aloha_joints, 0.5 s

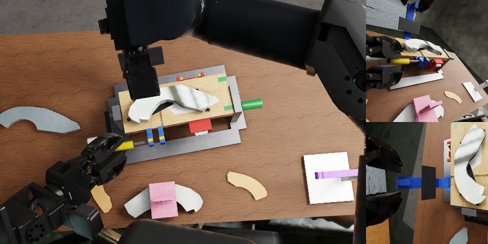R joints -108 -8 109 -76 16 -23 63, 538 74 431, 38 4 -93, -12 99 0, 48. L joints 73 87 25 -147 -1 15 4, 303 125 346, 56 -64 -52, -73 -10 -67, 15. Camera 163 0 1266, 20 -1 -98, -6 -100 0
[1.269, 1.510, 0.444, -2.568, -0.023, 0.266, 0.071, 0.18, -1.881, -0.133, 1.906, -1.334, 0.276, -0.394, 1.098, 0.59]

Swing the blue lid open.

[1.269, 1.510, 0.444, -2.568, -0.023, 0.266, 0.071, 0.13, -1.932, -0.168, 1.871, -1.405, 0.226, -0.386, 1.152, 0.60]
